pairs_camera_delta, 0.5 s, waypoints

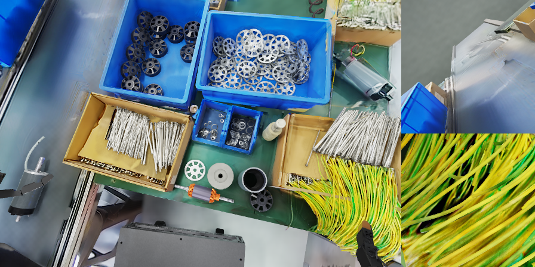R 459 243 505, 12 -61 78, -99 -8 8, 150, tips -94 -46 167, -184 -206 116, -160 -231 112, -38 -91 42, -19 -109 34. L -589 62 637, 10 -81 58, 99 6 -10, 151, tips -94 46 167, -183 207 116, -159 231 111, -37 91 42, -19 109 34. Camera 766, -7 -23 -97

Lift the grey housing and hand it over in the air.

R: position x=-100 y=-55 z=+35 rotation rx=-13.1 ry=-8.2 rz=-14.5 | L: little little_x=+1 little_y=+0 little_z=+2
